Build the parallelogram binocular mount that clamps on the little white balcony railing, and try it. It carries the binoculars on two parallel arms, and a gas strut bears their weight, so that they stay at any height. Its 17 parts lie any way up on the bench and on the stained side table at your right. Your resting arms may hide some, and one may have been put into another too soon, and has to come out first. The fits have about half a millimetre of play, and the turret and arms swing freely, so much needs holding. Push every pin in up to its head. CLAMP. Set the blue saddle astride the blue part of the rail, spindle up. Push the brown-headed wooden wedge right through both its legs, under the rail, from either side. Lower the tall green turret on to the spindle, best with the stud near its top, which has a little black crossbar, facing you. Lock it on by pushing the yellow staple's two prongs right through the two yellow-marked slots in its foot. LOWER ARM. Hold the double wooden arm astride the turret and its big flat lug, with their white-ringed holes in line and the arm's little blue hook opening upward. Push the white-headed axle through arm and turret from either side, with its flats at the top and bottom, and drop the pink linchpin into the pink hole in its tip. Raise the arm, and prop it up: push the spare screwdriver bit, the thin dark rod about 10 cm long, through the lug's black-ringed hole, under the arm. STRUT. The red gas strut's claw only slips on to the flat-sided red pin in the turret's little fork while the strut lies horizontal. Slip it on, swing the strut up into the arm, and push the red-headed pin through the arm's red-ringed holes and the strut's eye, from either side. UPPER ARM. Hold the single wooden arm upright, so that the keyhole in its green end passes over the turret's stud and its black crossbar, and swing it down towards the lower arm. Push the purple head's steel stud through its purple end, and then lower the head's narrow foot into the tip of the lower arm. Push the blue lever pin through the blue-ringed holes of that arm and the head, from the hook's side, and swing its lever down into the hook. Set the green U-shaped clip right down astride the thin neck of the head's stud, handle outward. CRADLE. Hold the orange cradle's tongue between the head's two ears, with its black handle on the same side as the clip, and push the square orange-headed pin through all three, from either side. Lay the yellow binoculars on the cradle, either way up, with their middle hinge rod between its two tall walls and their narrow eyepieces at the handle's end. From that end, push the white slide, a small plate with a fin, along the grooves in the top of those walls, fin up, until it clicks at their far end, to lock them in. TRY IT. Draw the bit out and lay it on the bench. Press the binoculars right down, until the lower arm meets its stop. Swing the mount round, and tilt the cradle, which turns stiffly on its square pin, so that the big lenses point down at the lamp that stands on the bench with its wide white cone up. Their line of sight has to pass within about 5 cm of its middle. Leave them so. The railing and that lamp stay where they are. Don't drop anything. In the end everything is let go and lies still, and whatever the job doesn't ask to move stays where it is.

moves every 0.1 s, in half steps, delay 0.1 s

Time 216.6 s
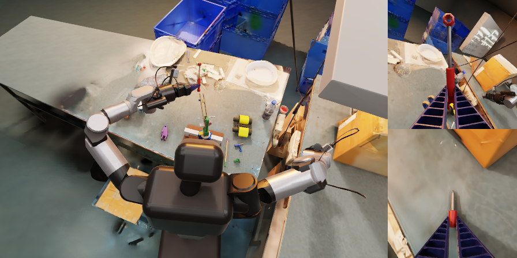C561 R690806365552578534555500417014e617704311 L509713433584516552551442436013e405685350

R500478500
R502456498
R504442500
R500446500
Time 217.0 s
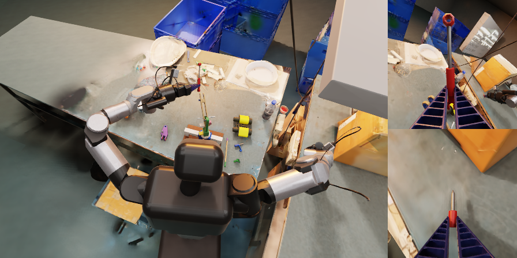C561 R690801365552578534556500417014e617701309 L509713433584516552551442436013e405685350

R498468502
R498490500
hold
hold
